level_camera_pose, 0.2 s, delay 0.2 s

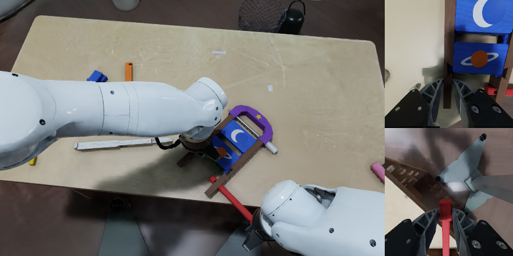R 158 717 68, -4 100 2, -73 -1 -68, 22. L 5 720 256, -1 100 1, 72 1 -70, 16. Camera 745, 0 91 41, 100 0 0
R540679267496600502427499432022 L501680314499600501572501430016

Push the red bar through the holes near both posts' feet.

R538679269496600503427499432000 L502680313500600499572499430000
